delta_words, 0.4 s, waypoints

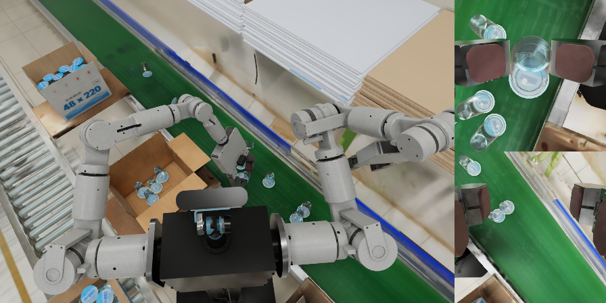R 452 874 489, -1 95 30, 100 0 4, 101. L 75 1127 581, 38 92 -8, -47 12 -87, 9. Camera 1313, -1 84 54, 100 2 0

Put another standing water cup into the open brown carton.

R right 0 tipaway 0 L left 142 up 144 near 47 tipaway 4 cw 19 tipleft 7 close 9
